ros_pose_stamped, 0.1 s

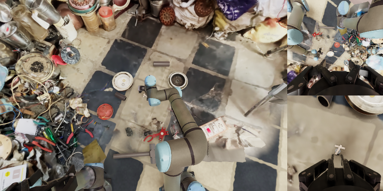R 676 -93 26, 0 0 -100, 98 -18 0, 26. L 258 225 724, 47 2 -88, -3 100 1, 87. Camera 320 -19 1151, 31 -3 -95, -7 -100 0
right_pose: {position: {x: 0.6757, y: -0.0932, z: 0.0264}, orientation: {x: -0.770, y: -0.639, z: 0.002, w: 0.001}}
right_gripper: {position: 0.0260}
left_pose: {position: {x: 0.2577, y: 0.2253, z: 0.7245}, orientation: {x: -0.012, y: 0.970, z: 0.007, w: 0.243}}
left_gripper: {position: 0.0870}

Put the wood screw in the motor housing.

right_pose: {position: {x: 0.6756, y: -0.0922, z: 0.0224}, orientation: {x: -0.769, y: -0.639, z: 0.003, w: 0.002}}
